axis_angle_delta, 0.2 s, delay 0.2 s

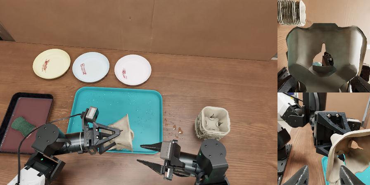R 165 -56 275, 16 98 -12, 99 -16 7, 37. L 215 24 256, 22 -97 0, 2 0 100, 62. Camera 51 -42 847, 47 2 -88, 7 -100 2

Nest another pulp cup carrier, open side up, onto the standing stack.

right position: 1.6 2.9 -1.7; rotation: -0.22 0.80 -0.56 5.3; gripper: 3.8
left gripper: 2.1
